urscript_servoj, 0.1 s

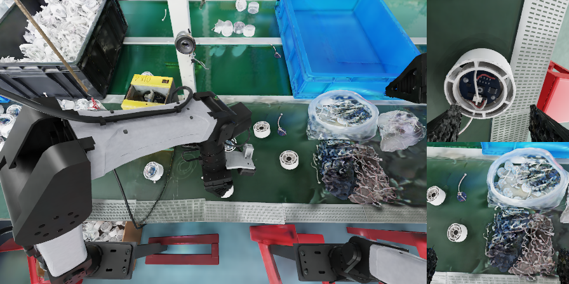R joints -13 77 100 -84 -7 -12, 277 -348 319, 48 2 -88, 2 -100 -1, 94. L joints -51 121 90 -68 22 30, 179 -9 53, -38 -12 -92, -91 -15 39, 54. Camera 52 -2 565, 45 1 -89, 1 -100 -1
servoj([-0.2217, 1.3481, 1.7397, -1.4737, -0.1191, -0.2117]) # right
rq_move(0) # right
servoj([-0.8877, 2.1088, 1.5766, -1.1867, 0.3782, 0.5254]) # left
rq_move(108) # left

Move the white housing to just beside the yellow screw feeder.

servoj([-0.8541, 1.9116, 1.3459, -0.9131, 0.4205, 0.3525]) # left
rq_move(92) # left
